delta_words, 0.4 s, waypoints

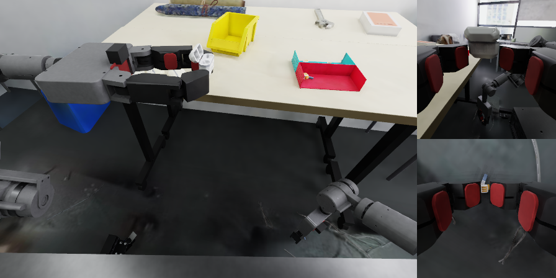R 430 1020 306, 0 100 0, -84 0 -54, 3. L -3 200 356, 100 1 -8, -8 0 -100, 35. Base. Camera 1041, -1 74 67, 100 1 0

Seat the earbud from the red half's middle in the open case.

R left 21 up 59 near 24 ccw 3 close 3 L left 7 down 18 near 57 tipaway 0 close 9 B500500500
